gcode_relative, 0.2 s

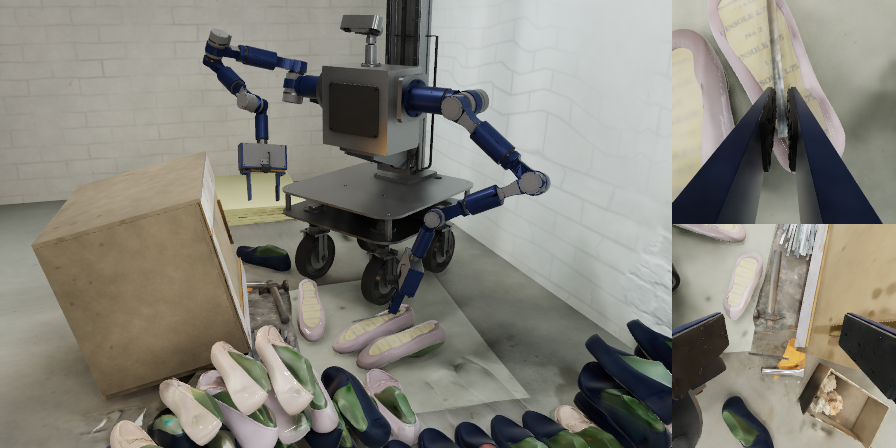R 361 -149 383, 30 33 -90, 89 -44 14, 86. L 282 328 114, 20 -27 -94, -77 -64 2, 7. Camera 1574 1257 960, -70 -63 -34, -67 74 0

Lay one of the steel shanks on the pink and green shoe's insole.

T1 G91 G1 X0.0 Y0.0 Z0.0 A0.0 B0.0 C0.0 S86.0
T2 G91 G1 X1.7 Y0.0 Z-0.2 A0.3 B0.0 C0.0 S0.0
